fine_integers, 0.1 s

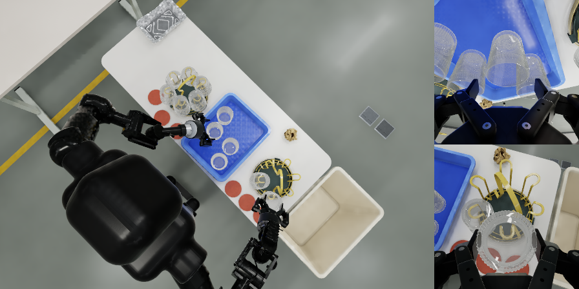R 320 -358 253, 59 18 -79, 30 -95 1, 69. L 358 35 125, 46 -26 -85, 49 87 0, 87. Camera 211 -150 1388, 9 9 -99, 72 -70 0
32030,-35848,25319,-28503,-4450,-9835,6872,35750,3542,12486,6629,25079,-1870,8673

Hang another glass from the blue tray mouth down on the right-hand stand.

32559,-35574,24160,-28485,-4385,-9826,5520,35759,3564,12481,6630,25081,-1870,8735
